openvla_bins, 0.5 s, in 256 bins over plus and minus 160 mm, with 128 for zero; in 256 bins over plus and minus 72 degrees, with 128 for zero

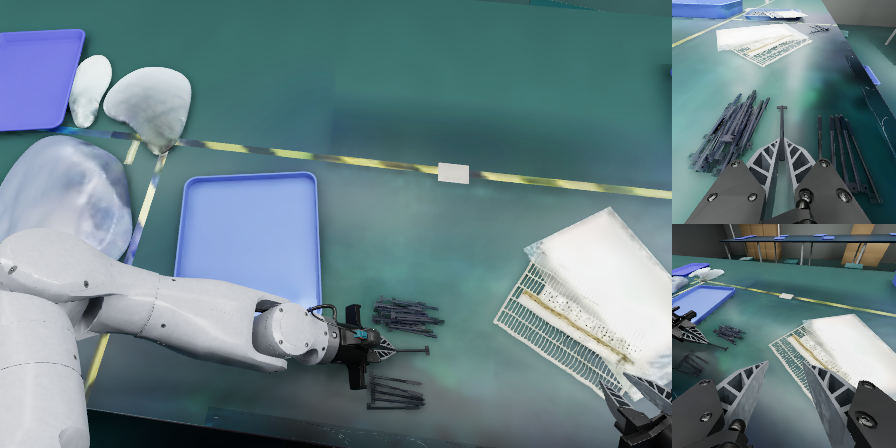R 411 231 640, -23 -41 88, 96 -23 15, 38. L 97 236 815, 76 26 60, 5 89 -45, 5. Camera 853, 0 -45 -90

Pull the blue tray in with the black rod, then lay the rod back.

128 128 128 128 128 128 121 128 128 128 128 128 128 61
